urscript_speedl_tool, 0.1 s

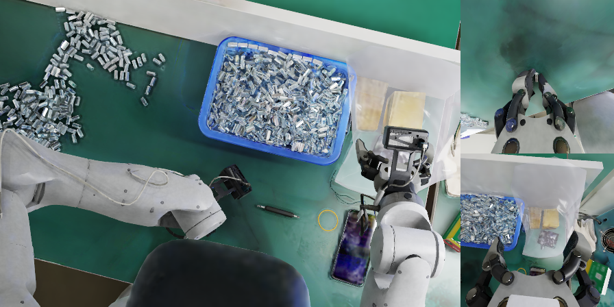R 303 1052 214, 10 54 83, 99 0 -11, 121. L -62 1254 89, 1 100 0, 56 0 -83, 6. Camera 1266, 0 98 18, 100 0 0

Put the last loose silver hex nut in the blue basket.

speedl(in_tool([0.000, 0.000, 0.000, 0.00, 0.00, 0.00]), a=5) # right
rq_move(0) # right
speedl(in_tool([0.007, -0.004, -0.061, 0.00, 0.00, 0.00]), a=5) # left
rq_move(255) # left
